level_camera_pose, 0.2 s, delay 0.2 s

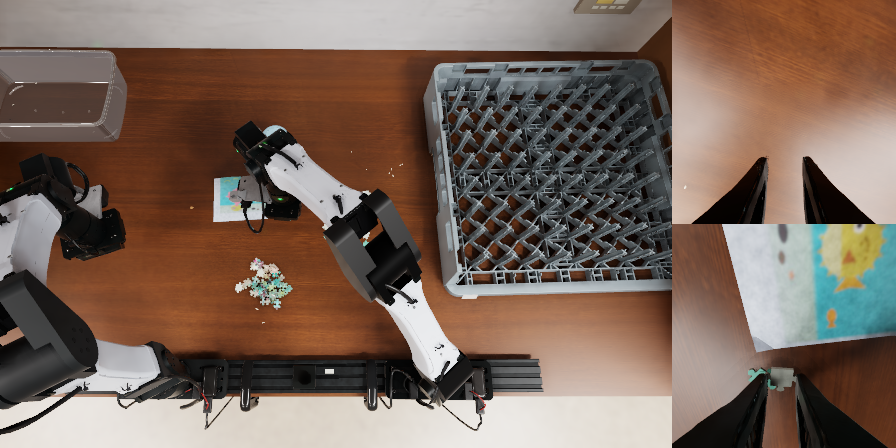R -91 867 311, 0 100 -2, 8 2 100, 20. L -423 814 214, -1 100 0, 94 1 34, 24. Camera 885, 1 95 30, 100 -1 0
R477717328500600498508502600020 L394703303499600500594501534024

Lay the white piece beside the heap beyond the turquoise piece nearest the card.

R478716330500600501508499600017 L394703303499600500594501534023
